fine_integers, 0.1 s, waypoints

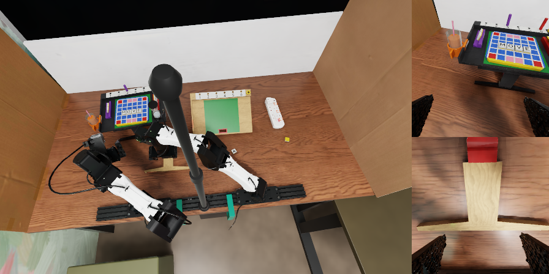R 220 168 77, -2 1 -100, -1 -100 -1, 79. L 232 386 242, 88 21 -43, 23 -97 0, 94. Camera -194 -10 1011, 48 -3 -88, -10 -99 -2
21994,16794,7708,-31279,139,255,7885,23228,38618,24206,-25371,-3005,-16049,9447

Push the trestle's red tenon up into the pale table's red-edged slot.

22451,16673,7057,-31408,310,32,7808,23214,38603,24118,-25388,-3036,-15989,9447
